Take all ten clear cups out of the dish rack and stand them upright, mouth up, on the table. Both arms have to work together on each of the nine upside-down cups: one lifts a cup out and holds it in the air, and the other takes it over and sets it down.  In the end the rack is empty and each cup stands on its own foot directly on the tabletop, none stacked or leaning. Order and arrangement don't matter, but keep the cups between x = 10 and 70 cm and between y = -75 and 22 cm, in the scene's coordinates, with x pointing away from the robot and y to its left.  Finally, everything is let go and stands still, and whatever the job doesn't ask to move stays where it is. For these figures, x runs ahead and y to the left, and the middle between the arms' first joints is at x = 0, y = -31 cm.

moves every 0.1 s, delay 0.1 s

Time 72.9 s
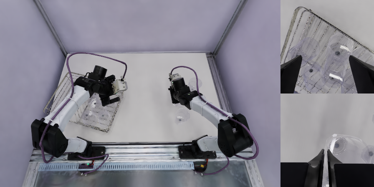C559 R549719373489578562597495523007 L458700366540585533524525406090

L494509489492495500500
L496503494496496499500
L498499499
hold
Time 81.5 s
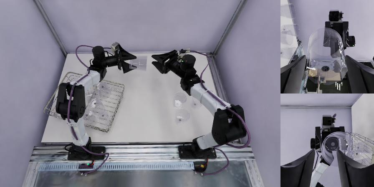C559 R515660399433507574505600496044 L493667400596502526501400502073

R501496498
R501497499
R501498499
hold
hold
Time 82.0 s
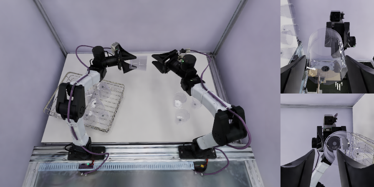C559 R515658399433506574505600497044 L493667400596502526501400502073

R500502501
R500502501
hold
hold
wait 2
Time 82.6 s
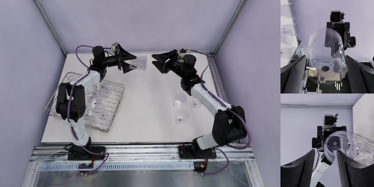C559 R515658399433506574505600497044 L493667400596502526501400502073

hold
R498502499 L502500498
R497502498499499500500 L504500496500501500490
R490503495499497500500 L513500490500504500490
R485504492499495500500 L522500484500506500490
R483504491499495500500 L524500482500507500490
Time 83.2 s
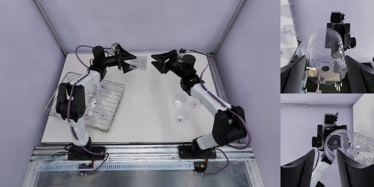C559 R513658397432506573505600497044 L494667400596502526502400503073

R484505491499495500500 L527500479500508500490
R490505495499497500500 L520500484500506500490
R495505499 L511500490500504500490
R499505501499500500460 L505500494
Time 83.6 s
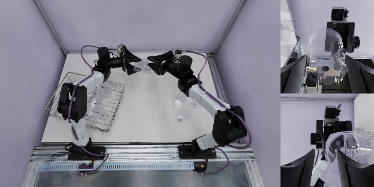C559 R509658395429506570505600497044 L500667395598502520502400503073

R499505501499500500460 L504500496
R499505501499500500469 L504500496
R499503501499499500495 L504500496501502500460
R499502501500499500495 L504500496501502500460
